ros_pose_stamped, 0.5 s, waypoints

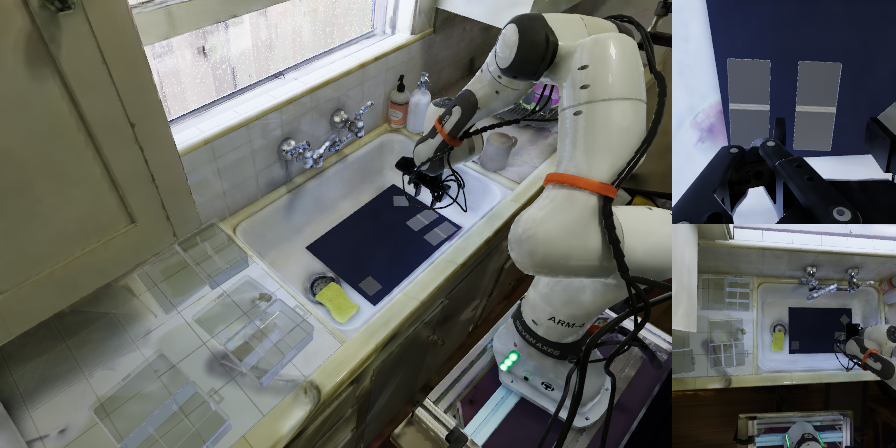R 494 -298 -53, 1 -2 -100, 100 -1 1, 61. Camera -49 565 868, 51 -46 -73, -67 -74 0
pose: {position: {x: 0.4942, y: -0.2980, z: -0.0533}, orientation: {x: 0.712, y: 0.702, z: -0.003, w: 0.008}}
gripper: {position: 0.0613}

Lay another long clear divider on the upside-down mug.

pose: {position: {x: 0.5079, y: -0.3140, z: -0.0970}, orientation: {x: 0.721, y: 0.693, z: 0.000, w: 0.011}}
gripper: {position: 0.0610}
